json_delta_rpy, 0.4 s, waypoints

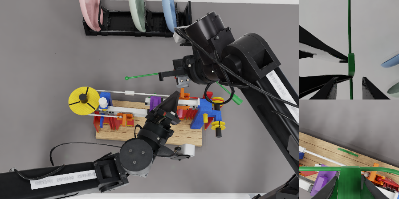R 322 -94 291, 40 26 -88, 28 -95 -16, 21. L 267 -72 281, 88 -47 -1, 12 23 -97, 22. Camera -5 9 853, 42 -4 -91, 0 -100 4

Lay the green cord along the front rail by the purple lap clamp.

{"right": {"position": {"x": 1.9, "y": 4.2, "z": 0.1}, "rotation": {"roll": 1.0, "pitch": -0.3, "yaw": 0.7}, "grip": 0.00}, "left": {"position": {"x": 0.6, "y": 0.0, "z": -1.8}, "rotation": {"roll": 0.0, "pitch": 0.1, "yaw": 0.2}}}
